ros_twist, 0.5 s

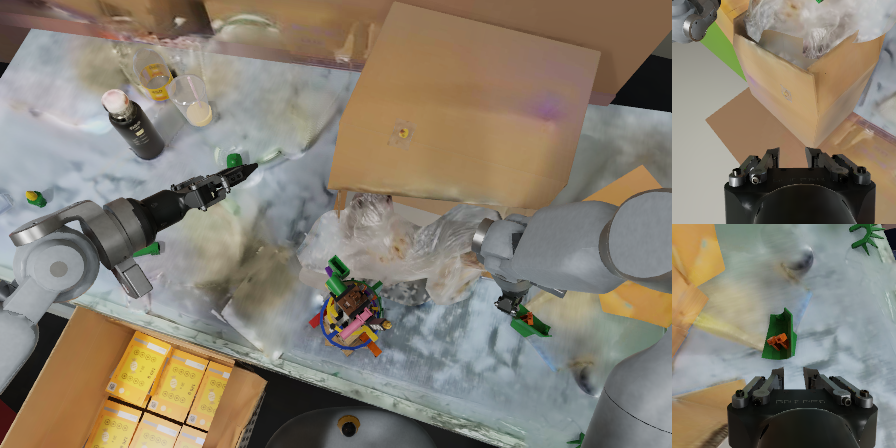R 340 -327 112, -16 -28 -95, -83 56 -2, 23. L 513 159 427, 58 -74 -35, 32 60 -73, 32. Camera 151 36 1158, 34 -1 -94, -4 -100 0

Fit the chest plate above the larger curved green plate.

right_twist: {linear: {x: -0.001, y: -0.003, z: -0.002}, angular: {x: 0.00, y: 0.00, z: 0.00}}
right_gripper: {position: 0.023}
left_twist: {linear: {x: 0.009, y: 0.003, z: 0.010}, angular: {x: 0.02, y: -0.10, z: -0.03}}
left_gripper: {position: 0.031}
